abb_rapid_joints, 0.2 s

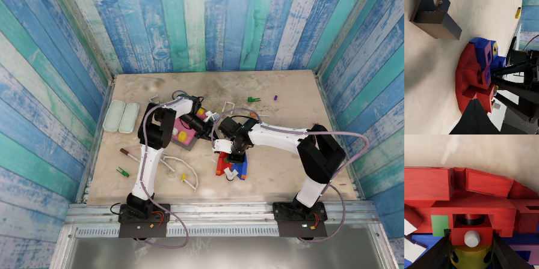R joints 47 101 64 -46 -2 -33, 223 -58 35, 5 11 -99, 98 -18 3, 36. L joints -24 134 96 -66 62 17, 303 10 49, -46 -75 -47, -24 -40 88, 0. Camera -176 59 924, 50 1 -86, -1 -100 -2
T_ROB_R: MoveAbsJ [47.1,101.1,64.4,-46.5,-1.9,-32.6], vmax, fine, tool0;
T_ROB_R: g_MoveTo 36.0;
T_ROB_L: MoveAbsJ [-23.9,134.3,96.3,-66.4,61.6,16.8], vmax, fine, tool0;
T_ROB_L: g_MoveTo 0.0;

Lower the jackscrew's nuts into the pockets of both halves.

T_ROB_R: MoveAbsJ [47.0,101.5,63.8,-45.4,-1.9,-32.5], vmax, fine, tool0;
T_ROB_R: g_MoveTo 0.0;
T_ROB_L: g_MoveTo 0.4;
